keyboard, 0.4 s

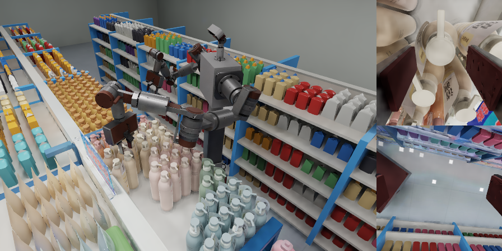R -299 833 1709, -28 96 -9, -76 -16 63, 84. L -286 680 808, 0 100 0, -54 0 -84, 42. Base. Camera 932, 0 56 83, 100 0 0

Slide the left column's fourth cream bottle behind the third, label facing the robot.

L> a1 f30 w2 x1
